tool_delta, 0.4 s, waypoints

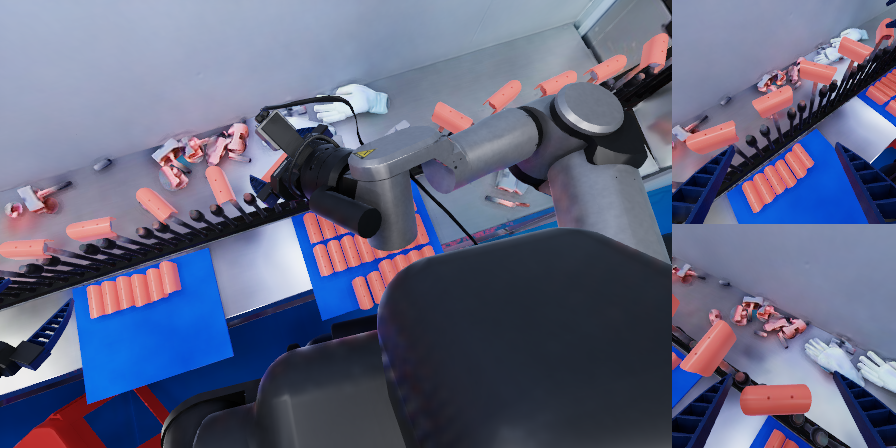R -111 568 263, -61 63 48, 61 -1 79, 101. L -460 528 12, 22 57 79, 96 1 -28, 102. Camera 843, 0 97 24, 100 0 0

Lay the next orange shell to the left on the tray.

R473498514502498500501
